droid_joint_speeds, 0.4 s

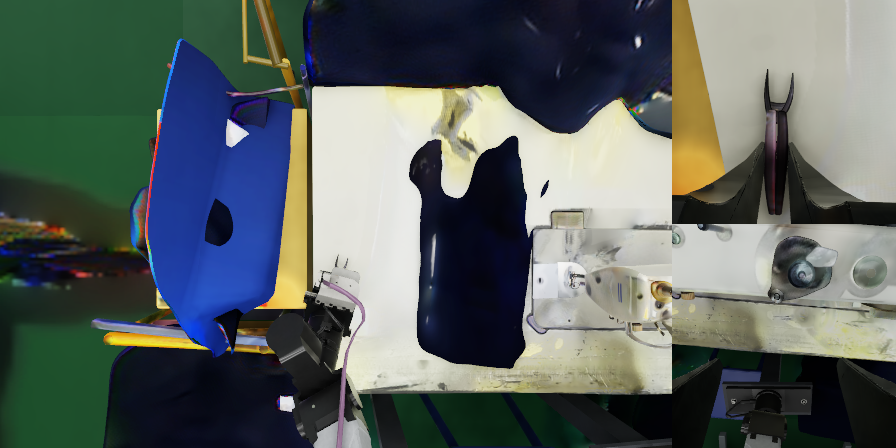R joints -11 86 109 -88 -6 -10, 274 -272 297, 44 2 -90, 0 -100 -2, 87. L joints 25 101 48 0 32 32, 376 325 19, 69 -25 -68, -32 -95 3, 16. Camera 485 308 803, 0 1 -100, -9 -100 -1

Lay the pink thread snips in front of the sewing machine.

[0.00, 0.00, 0.00, 0.00, 0.00, 0.00, 0.00, -0.01, -0.26, 0.32, -0.62, -0.03, 0.02, 1.00]
